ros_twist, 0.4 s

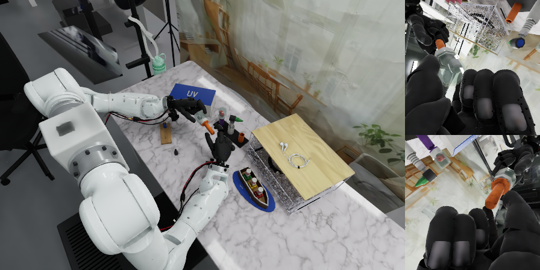R 423 -2 228, -1 98 20, -94 6 -35, 29, tips 0 -124 193, 17 -152 190, 11 -119 114, 15 -111 103, 21 -115 96. L 432 94 230, 0 -97 -26, 94 -9 33, 44, tips -37 128 204, -28 174 203, -11 118 119, -7 114 105, 2 117 92. Camera 42 -428 964, 37 47 -80, 79 -61 0

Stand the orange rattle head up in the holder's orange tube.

right_twist: {linear: {x: -0.015, y: -0.127, z: -0.010}, angular: {x: 0.01, y: 0.17, z: -0.02}}
right_gripper: {position: 0.032}
right_thumb: {thumb_x: 0.000, thumb_y: 0.000, thumb_z: 0.000}
right_index: {index_x: 0.000, index_y: 0.000, index_z: 0.000}
right_middle: {middle_x: 0.000, middle_y: 0.000, middle_z: 0.000}
right_ring: {ring_x: 0.000, ring_y: 0.000, ring_z: 0.000}
right_little: {little_x: 0.000, little_y: 0.000, little_z: 0.000}
left_twist: {linear: {x: 0.030, y: -0.018, z: 0.001}, angular: {x: 0.22, y: 0.00, z: 0.00}}
left_gripper: {position: 0.000}
left_thumb: {thumb_x: 0.000, thumb_y: 0.000, thumb_z: 0.000}
left_index: {index_x: 0.000, index_y: 0.000, index_z: 0.000}
left_middle: {middle_x: 0.000, middle_y: 0.000, middle_z: 0.000}
left_ring: {ring_x: 0.000, ring_y: 0.000, ring_z: 0.000}
left_little: {little_x: 0.000, little_y: 0.000, little_z: 0.000}
